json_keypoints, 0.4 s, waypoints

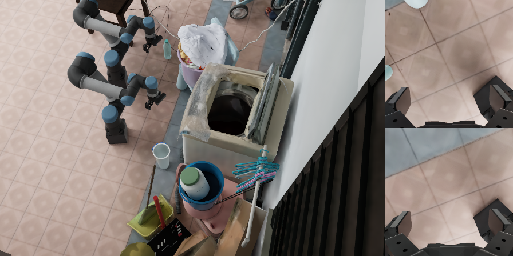R 322 -243 440, -4 2 -100, -65 -76 1, 85. L 319 246 445, -3 -1 -100, -69 -73 3, 85. Camera 498 -1606 2698, 3 46 -89, 100 -7 0
{"right": {"points": [327.8, -246.1, 560.2, 356.5, -203.5, 439.7, 288.4, -283.4, 441.0]}, "left": {"points": [322.5, 246.8, 565.3, 282.6, 207.9, 446.7, 354.7, 284.2, 443.9]}}

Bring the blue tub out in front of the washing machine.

{"right": {"points": [326.8, -262.9, 575.5, 357.3, -222.6, 454.7, 291.1, -304.0, 456.4]}}
